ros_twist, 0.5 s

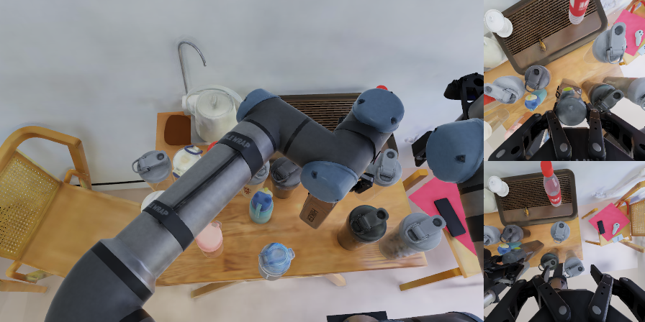R 344 -423 362, 0 1 -100, -14 -99 0, 88. L 353 -223 256, -1 0 -100, -46 -89 0, 56. Camera 63 13 997, 45 -3 -89, -7 -100 0

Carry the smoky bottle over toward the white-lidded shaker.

right_twist: {linear: {x: 0.000, y: 0.000, z: 0.000}, angular: {x: 0.00, y: 0.00, z: 0.00}}
right_gripper: {position: 0.088}
left_twist: {linear: {x: 0.026, y: 0.018, z: 0.270}, angular: {x: 0.00, y: 0.00, z: 0.00}}
left_gripper: {position: 0.017}
